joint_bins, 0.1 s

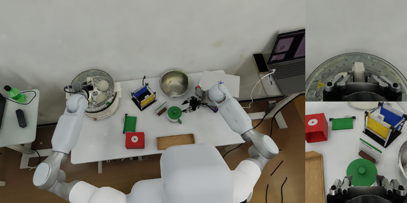R joints -16 44 -15 79 9 -30 -69, 544 -172 163, 14 55 -82, 97 -25 0, 51. L joints 4 -32 25 -79 -85 35 -21, 736 406 294, 80 1 -60, 3 -100 1, 22. Camera 14 57 1409, 43 -3 -90, -11 -99 -2

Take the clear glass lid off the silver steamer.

128 128 128 128 128 128 128 140 132 136 124 114 117 128 113 0
